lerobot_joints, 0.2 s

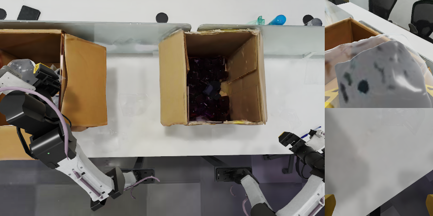R joints -45 70 74 -70 -4 -9, 197 -449 218, 33 -23 -91, -57 -82 0, 93. L joints 30 109 142 -55 -6 -13, 426 535 455, 74 56 -38, 64 -75 15, 70. Camera 294 172 984, 8 -5 -100, -1 -100 5
{"right_j1.pos": -44.7, "right_j2.pos": 70.1, "right_j3.pos": 73.8, "right_j4.pos": -70.5, "right_j5.pos": -3.7, "right_j6.pos": -8.7, "right_grip.pos": 99, "left_j1.pos": 29.7, "left_j2.pos": 109.4, "left_j3.pos": 142.0, "left_j4.pos": -55.4, "left_j5.pos": -6.4, "left_j6.pos": -12.5, "left_grip.pos": 75}

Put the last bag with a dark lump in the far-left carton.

{"right_j1.pos": -44.7, "right_j2.pos": 70.1, "right_j3.pos": 73.8, "right_j4.pos": -70.5, "right_j5.pos": -3.7, "right_j6.pos": -8.7, "right_grip.pos": 100, "left_j1.pos": 37.9, "left_j2.pos": 114.1, "left_j3.pos": 134.6, "left_j4.pos": -45.5, "left_j5.pos": 0.1, "left_j6.pos": -4.5, "left_grip.pos": 33}
